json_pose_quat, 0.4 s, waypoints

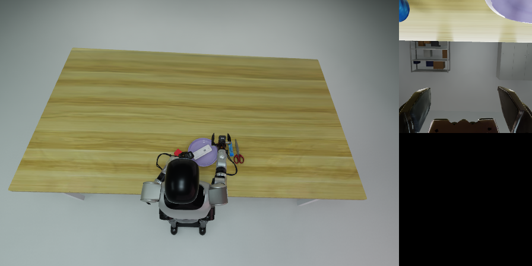R 423 -180 104, 98 1 -21, -1 100 -2, 80. L 266 -20 60, 39 -64 -66, 85 53 -2, 79. Camera -168 -50 1225, 47 0 -88, 4 -100 2
{"right": {"position": [0.423, -0.180, 0.104], "rotation": [0.629, -0.009, 0.777, -0.003], "gripper": 0.080}, "left": {"position": [0.266, -0.020, 0.060], "rotation": [0.357, 0.439, 0.799, -0.207], "gripper": 0.079}}

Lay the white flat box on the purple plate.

{"left": {"position": [0.265, -0.020, 0.073], "rotation": [0.375, 0.441, 0.788, -0.211], "gripper": 0.080}}
